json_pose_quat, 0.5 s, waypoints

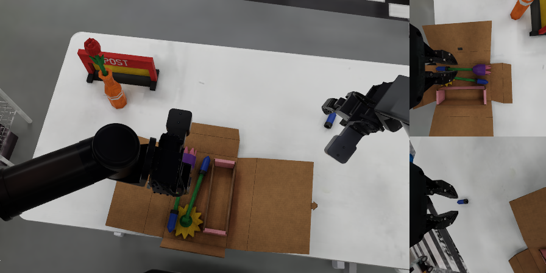R 577 -273 84, 38 3 -92, 43 88 21, 39. L 332 123 85, 2 1 -100, -5 -100 -1, 18. Camera 141 28 926, 37 4 -93, 12 -99 0
{"right": {"position": [0.577, -0.273, 0.084], "rotation": [0.183, 0.239, 0.951, 0.064], "gripper": 0.039}, "left": {"position": [0.332, 0.123, 0.085], "rotation": [0.004, -1.000, 0.027, -0.012], "gripper": 0.018}}

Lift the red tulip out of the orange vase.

{"right": {"position": [0.579, -0.282, 0.073], "rotation": [0.208, 0.203, 0.956, 0.048]}, "left": {"position": [0.392, 0.187, 0.115], "rotation": [0.035, -0.967, -0.005, -0.254], "gripper": 0.019}}
